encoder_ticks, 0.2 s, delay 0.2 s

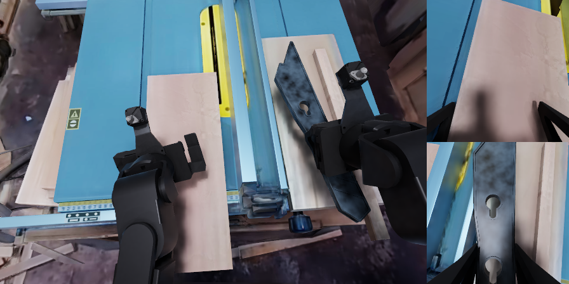R joints -44 25 68 -102 -42 -52 66, 476 -71 114, 54 16 -82, 26 -97 -1, 42. L joints 10 -1 -5 92 10 18 -57, 484 197 27, 68 -1 -73, 20 -96 20, 100. Camera 291 102 513, 39 1 -92, 1 -100 -1
1545,2327,2826,883,1569,1458,2795,42,2158,2035,1994,3095,2163,2253,1399,100

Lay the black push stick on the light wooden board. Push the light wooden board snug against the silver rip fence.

1537,2332,2828,875,1576,1456,2795,31,2158,2038,1994,3095,2165,2257,1401,99
